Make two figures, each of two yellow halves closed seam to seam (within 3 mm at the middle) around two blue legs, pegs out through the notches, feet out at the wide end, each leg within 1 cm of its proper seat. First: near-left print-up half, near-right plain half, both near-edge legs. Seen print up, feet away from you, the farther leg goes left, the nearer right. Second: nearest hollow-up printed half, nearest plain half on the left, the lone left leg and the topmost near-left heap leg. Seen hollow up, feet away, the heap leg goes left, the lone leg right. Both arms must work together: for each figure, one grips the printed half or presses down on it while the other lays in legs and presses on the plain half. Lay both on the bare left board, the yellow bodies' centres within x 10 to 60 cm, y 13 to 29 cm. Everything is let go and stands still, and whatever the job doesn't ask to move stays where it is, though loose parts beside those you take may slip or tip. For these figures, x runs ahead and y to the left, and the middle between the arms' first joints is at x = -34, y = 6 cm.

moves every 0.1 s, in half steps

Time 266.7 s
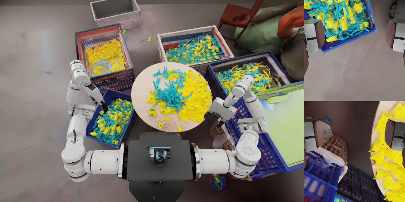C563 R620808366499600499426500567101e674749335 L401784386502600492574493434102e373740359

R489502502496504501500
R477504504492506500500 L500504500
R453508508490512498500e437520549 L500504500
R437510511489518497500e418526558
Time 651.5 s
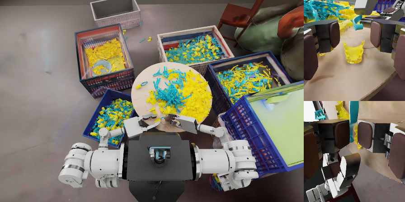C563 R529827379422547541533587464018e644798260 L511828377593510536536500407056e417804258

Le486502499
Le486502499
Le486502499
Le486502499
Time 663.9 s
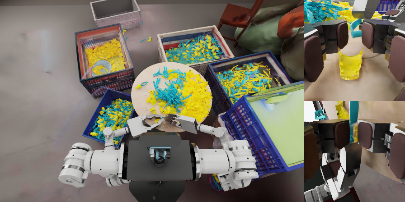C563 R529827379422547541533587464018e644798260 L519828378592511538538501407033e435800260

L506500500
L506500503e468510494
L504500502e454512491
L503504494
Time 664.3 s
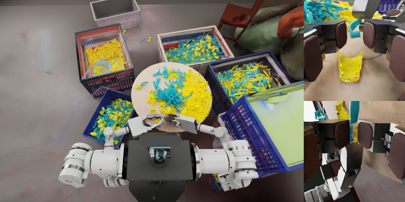C563 R529827379422547541533587464018e644798260 L520828379592511538538501407035e431802259

L504502499
L504502502e458510495
Le456510494
L500504492
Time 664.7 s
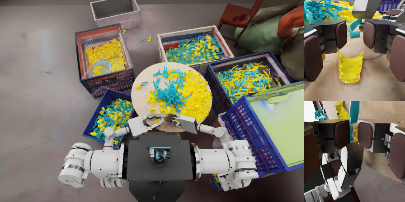C563 R529827379422547541533587464018e644798260 L520828379592511538538501407033e426803258

hold
L501500501500500500505
hold
hold
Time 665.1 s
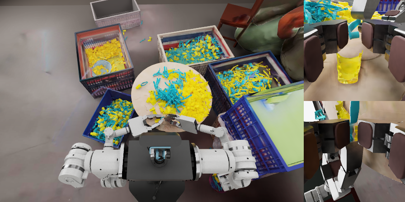C563 R529827379422547541533587464018e644798260 L520828379592511537538501407033e426803258

L500500500500500500506
hold
hold
L500500500500500500505
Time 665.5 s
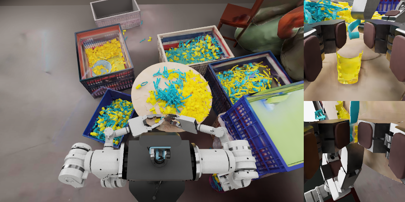C563 R529827379422547541533587464018e644798260 L520828379592511537538500407035e426803258

hold
hold
L500500500500500500505
hold
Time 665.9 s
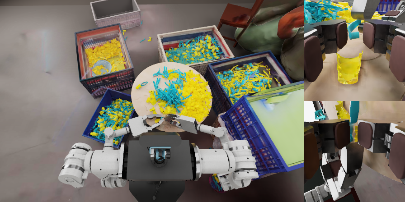C563 R529827379422547541533587464018e644798260 L520828379592511537538500407034e426803258

hold
hold
hold
hold
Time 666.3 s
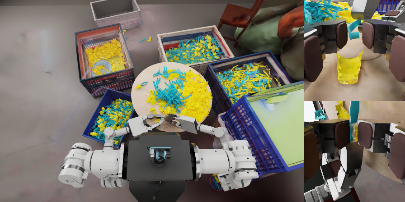C563 R529827379422547541533587464018e644798260 L520828379592511537538500407035e426803258

hold
hold
hold
hold
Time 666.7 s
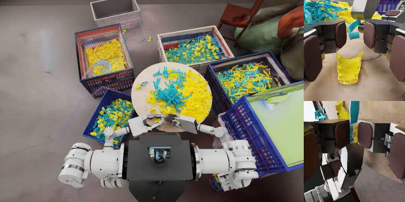C563 R529827379422547541533587464018e644798260 L520828379592511537538500407034e426803258

hold
hold
hold
hold
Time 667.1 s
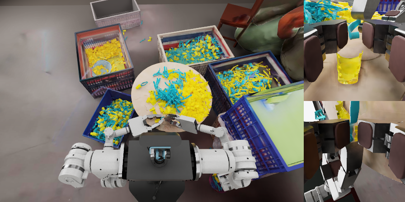C563 R529827379422547541533587464018e644798260 L520828379592511537538500407033e426803258

hold
hold
hold
hold
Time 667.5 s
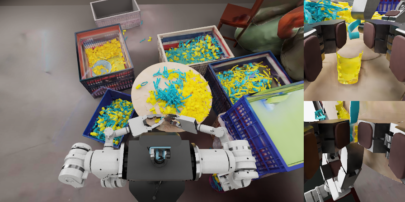C563 R529827379422547541533587464018e644798260 L520828379592511537538500407036e426803258

hold
hold
hold
hold
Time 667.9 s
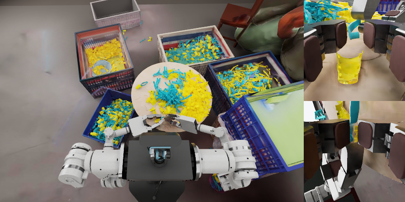C563 R529827379422547541533587464018e644798260 L520828379592511537538500407033e426803258

hold
L500500500500500500505
hold
hold
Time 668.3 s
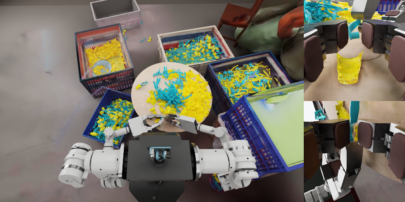C563 R529827379422547541533587464018e644798260 L520828379592511537538500407033e426803258

L500500500500500500506
hold
hold
L500500500500500500505
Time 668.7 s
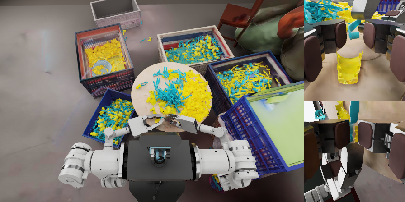C563 R529827379422547541533587464018e644798260 L520828379592511537538500407035e426803258

hold
hold
L500500500500500500505
hold
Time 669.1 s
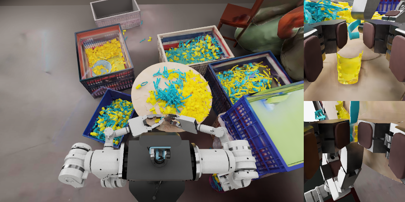C563 R529827379422547541533587464018e644798260 L520828379592511537538500407033e426803258

hold
L500500500500500500505
hold
hold
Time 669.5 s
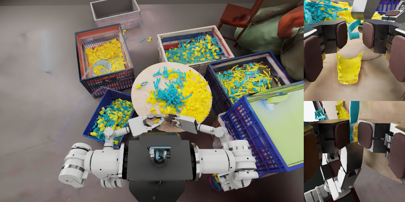C563 R529827379422547541533587464018e644798260 L520828379592511537538500407035e426803258

hold
hold
hold
hold
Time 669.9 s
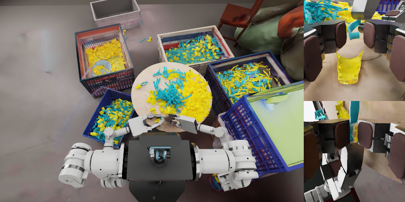C563 R529827379422547541533587464018e644798260 L520828379592511537538500407034e426803258

hold
hold
hold
hold
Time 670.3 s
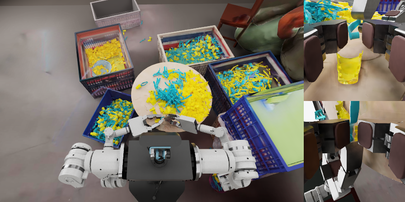C563 R529827379422547541533587464018e644798260 L520828379592511537538500407034e426803258

hold
hold
hold
hold
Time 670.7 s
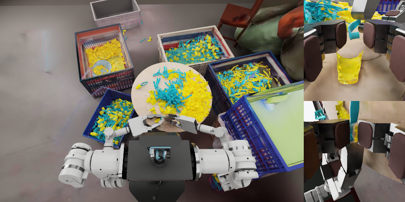C563 R529827379422547541533587464018e644798260 L520828379592511537538500407036e426803258

hold
hold
hold
hold
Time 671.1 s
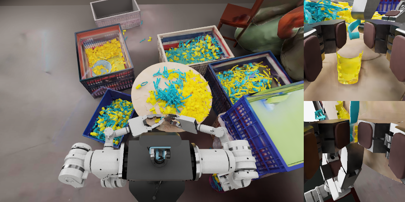C563 R529827379422547541533587464018e644798260 L520828379592511537538500407034e426803258

hold
hold
hold
hold
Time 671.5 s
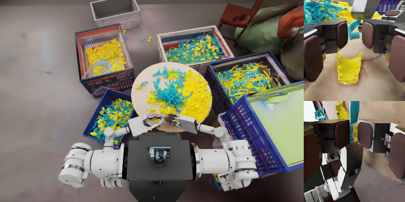C563 R529827379422547541533587464018e644798260 L520828379592511537538500407034e426803258

hold
hold
hold
hold
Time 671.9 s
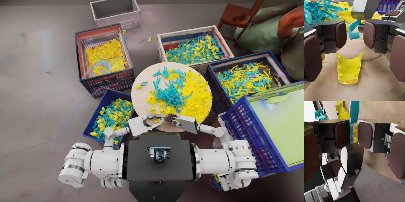C563 R529827379422547541533587464018e644798260 L520828379592511537538500407036e426803258

hold
hold
hold
hold
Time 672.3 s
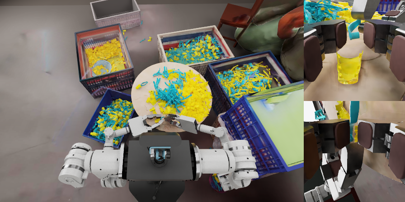C563 R529827379422547541533587464018e644798260 L520828379592511537538500407034e426803258

hold
hold
hold
hold
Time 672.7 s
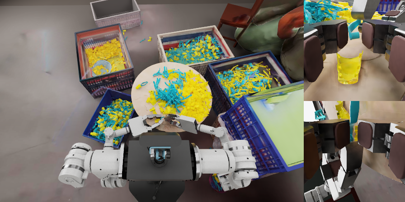C563 R529827379422547541533587464018e644798260 L520828379592511537538500407034e426803258

hold
hold
hold
hold
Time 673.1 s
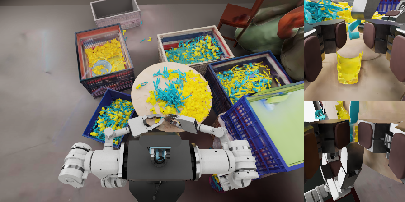C563 R529827379422547541533587464018e644798260 L520828379592511537538500407036e426803258

hold
hold
hold
hold
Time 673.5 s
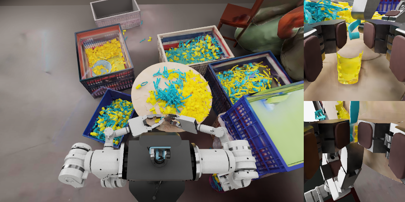C563 R529827379422547541533587464018e644798260 L520828379592511537538500407036e426803258

L501500501
L503500503499500501505
L503500503499500501493e455510501
L501498501500500500494e434512498
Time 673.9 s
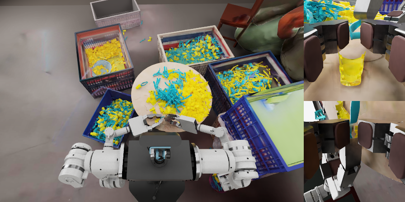C563 R529827379422547541533587464018e644798260 L521828380592511538538500408026e423803258

L500504494
hold
L500500500500500500492e457506501
L500500500500500500494e439508501
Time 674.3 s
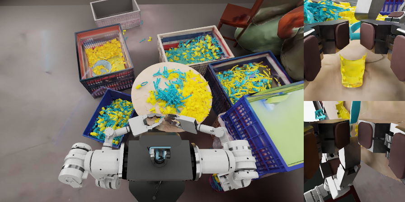C563 R528827378421546541533587464018e644798260 L521828380592511538538500408021e417804258

L499504493499502501506
hold
Le459504502
L500500500e453504502
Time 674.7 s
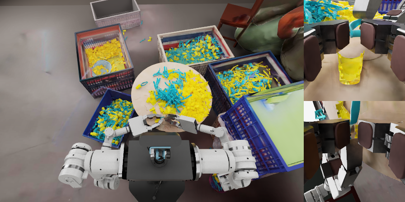C563 R528827378421546541533587464018e644798260 L521828379592511537537500407022e414805258

Le457502503
Le462502502
Le464502502
Le466502501
